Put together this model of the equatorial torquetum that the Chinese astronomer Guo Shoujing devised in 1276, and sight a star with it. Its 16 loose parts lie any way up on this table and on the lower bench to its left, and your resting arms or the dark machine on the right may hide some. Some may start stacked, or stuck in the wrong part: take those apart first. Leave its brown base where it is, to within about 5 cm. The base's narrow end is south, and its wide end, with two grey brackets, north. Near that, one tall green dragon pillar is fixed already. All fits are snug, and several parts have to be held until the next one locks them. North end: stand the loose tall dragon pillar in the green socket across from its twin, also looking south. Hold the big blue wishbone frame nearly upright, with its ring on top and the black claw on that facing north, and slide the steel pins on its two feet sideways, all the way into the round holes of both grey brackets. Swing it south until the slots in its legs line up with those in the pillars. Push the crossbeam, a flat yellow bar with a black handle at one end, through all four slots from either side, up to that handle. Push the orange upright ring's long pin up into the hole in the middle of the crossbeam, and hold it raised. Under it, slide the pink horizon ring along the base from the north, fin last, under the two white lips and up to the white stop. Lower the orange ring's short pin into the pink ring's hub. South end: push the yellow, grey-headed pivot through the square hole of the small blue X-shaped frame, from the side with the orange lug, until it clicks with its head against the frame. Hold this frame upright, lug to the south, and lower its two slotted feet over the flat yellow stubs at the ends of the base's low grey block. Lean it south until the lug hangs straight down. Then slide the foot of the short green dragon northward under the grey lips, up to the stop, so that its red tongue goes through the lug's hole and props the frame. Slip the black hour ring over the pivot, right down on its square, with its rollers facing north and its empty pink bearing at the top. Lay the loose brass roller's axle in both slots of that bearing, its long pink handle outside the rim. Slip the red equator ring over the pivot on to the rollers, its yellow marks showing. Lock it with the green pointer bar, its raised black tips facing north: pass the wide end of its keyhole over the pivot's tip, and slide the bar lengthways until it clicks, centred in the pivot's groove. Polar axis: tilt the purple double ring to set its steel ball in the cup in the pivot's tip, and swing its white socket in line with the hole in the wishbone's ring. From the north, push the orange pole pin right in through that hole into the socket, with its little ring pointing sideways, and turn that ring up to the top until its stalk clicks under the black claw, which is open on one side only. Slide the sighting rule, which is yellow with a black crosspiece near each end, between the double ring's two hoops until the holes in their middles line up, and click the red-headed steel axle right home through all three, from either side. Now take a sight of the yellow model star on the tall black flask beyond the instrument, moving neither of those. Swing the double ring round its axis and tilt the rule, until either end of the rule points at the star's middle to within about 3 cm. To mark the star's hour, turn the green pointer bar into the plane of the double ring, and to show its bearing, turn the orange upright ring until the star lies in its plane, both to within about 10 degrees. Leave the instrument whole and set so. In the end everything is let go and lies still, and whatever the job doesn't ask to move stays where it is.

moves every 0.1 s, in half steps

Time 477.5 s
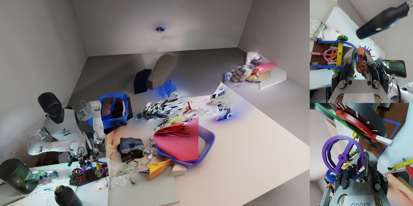C538 R320873456533578447461563567010e239788455 L347845457490539409438426475018e347751553

R503500502
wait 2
L498500499
R499502502499500502491 L497502498
L494504499
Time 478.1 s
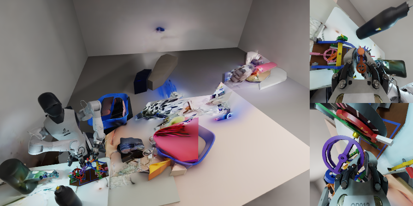C538 R320873456532578446460563567010e240788456 L347845457490539409438426475018e347751553

L494506499
L493508500
L494508499
Re497510493 L492508498
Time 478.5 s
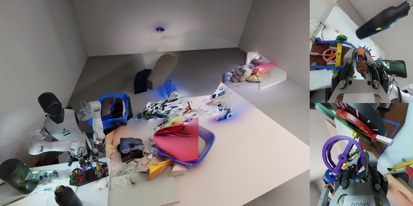C538 R320873456532578446460563566010e240788456 L346846457490539409438426475018e347751552

Re497510493 L492508498
L496506500
L496504500
hold
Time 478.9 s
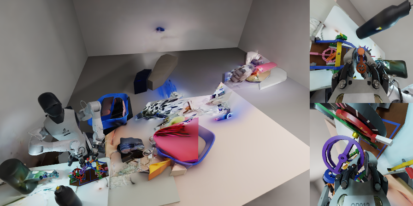C538 R320873456532578446460563567010e240790456 L346846457490539409438426475018e347752552

hold
hold
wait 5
L498502499501498498490
L495504497
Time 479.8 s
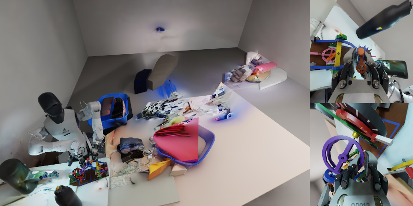C538 R320873456532578446460563567010e240790456 L345847456491540409438426474018e347752551

L493504496
L495504497
L495504497
L494504499
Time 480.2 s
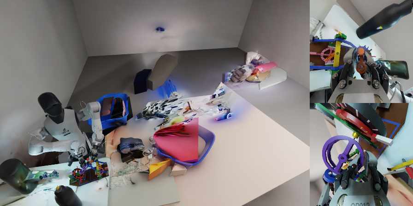C538 R320873456532578446460563567010e240790456 L344848456491540409438426474018e346752550

L494504499
L497504498
L496502500
hold
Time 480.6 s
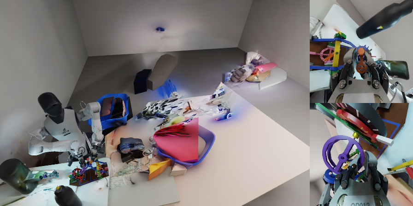C538 R320873456532578446460563567010e240790455 L344848456491540409438426474018e346752549

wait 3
L499502497
L498504496499500502490
L498504496
L498502496
L498502496
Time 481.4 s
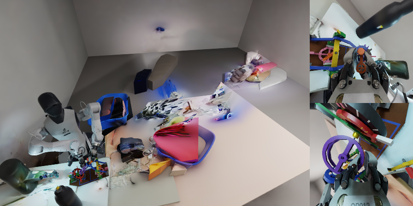C538 R320873456532578446460563567010e240790455 L343849455491540409438426474018e347753549

L498504496
L498504496
L498504496
hold
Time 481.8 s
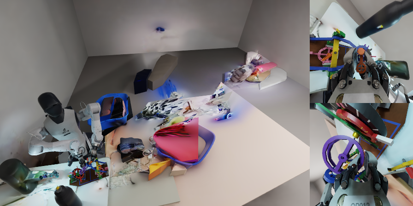C538 R320873456532578446460563567010e240790456 L342850455491539409438426474018e347753548

hold
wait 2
R504502498490508496491
R507506497482516491491
R508508495477520491491
